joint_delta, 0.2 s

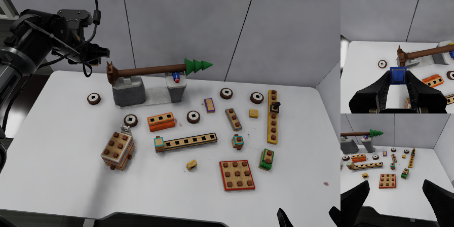R joints -4 0 -25 14 57 -14, 118 -274 240, 90 13 -42, 13 -99 -2, 100. L joints -6 101 -101 5 60 -11, 469 270 281, 56 2 -83, 5 -100 1, 30. Camera 13 -10 697, 57 6 -82, 11 -99 0

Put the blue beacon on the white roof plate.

L460433573518488474470
